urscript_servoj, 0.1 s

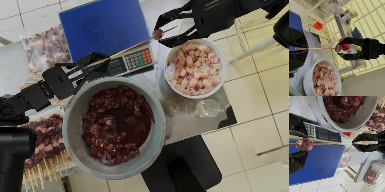R joints -43 -63 40 -116 -21 24 51, 500 -132 286, 33 68 -66, 91 -3 42, 29. L joints -47 49 -50 -93 28 -5 -53, 505 37 287, 14 -92 -36, -91 3 -42, 3. Camera 327 -6 735, 7 -2 -100, -45 -89 -2
servoj([-0.7560, -1.0928, 0.6987, -2.0320, -0.3607, 0.4204, 0.8891]) # right
rq_move(177) # right
servoj([-0.8229, 0.8567, -0.8661, -1.6315, 0.4884, -0.0894, -0.9178]) # left
rq_move(247) # left

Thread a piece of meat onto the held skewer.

servoj([-0.7604, -1.0053, 0.6941, -2.0632, -0.3088, 0.5011, 0.8962]) # right
rq_move(187) # right
rq_move(255) # left
